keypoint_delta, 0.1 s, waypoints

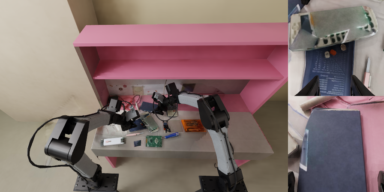R 61 780 579, -69 70 18, 25 0 97, 94. L -79 744 428, 62 75 23, 35 0 -94, 37. Camera 801, -2 75 66, 100 2 0

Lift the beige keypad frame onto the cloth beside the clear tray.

R501507497503501502501503494 L483506609508488516520488488
